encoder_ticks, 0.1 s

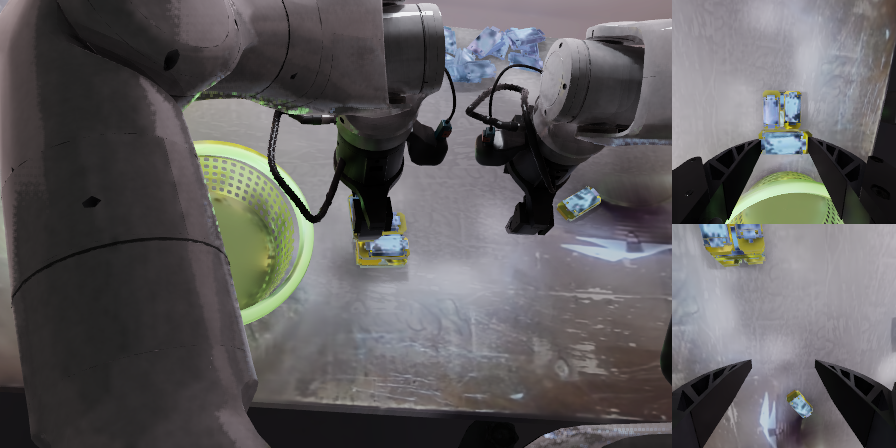R joints 5 -66 -49 -78 58 33 27, 470 -160 66, 11 0 -99, 99 -10 11, 76. L joints -3 -77 39 -73 -61 38 -38, 434 38 86, -6 -9 -99, -100 -4 6, 60. Camera -4 197 853, 48 -14 -87, -6 -99 13
2100,1298,1488,1162,2709,2427,2361,76,2012,1171,2495,1215,1349,2483,1614,60

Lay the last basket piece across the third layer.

2055,1346,1556,1227,2858,2534,2308,76,2026,1163,2497,1231,1351,2477,1615,42
